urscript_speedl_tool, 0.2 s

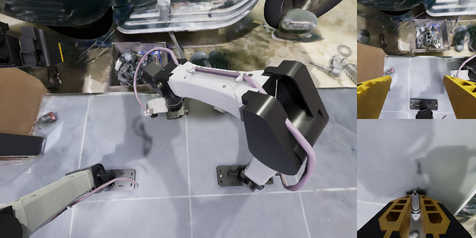R -5 538 186, 3 100 -3, -18 3 98, 11. L -304 250 210, -2 88 48, 100 -1 6, 94. Camera 734, 2 96 28, 100 -2 0

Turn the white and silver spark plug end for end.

speedl(in_tool([0.002, 0.005, -0.003, -0.01, 0.00, 0.60]), a=5) # right
rq_move(255) # right
speedl(in_tool([0.000, 0.000, 0.000, 0.00, 0.00, 0.00]), a=5) # left
rq_move(0) # left
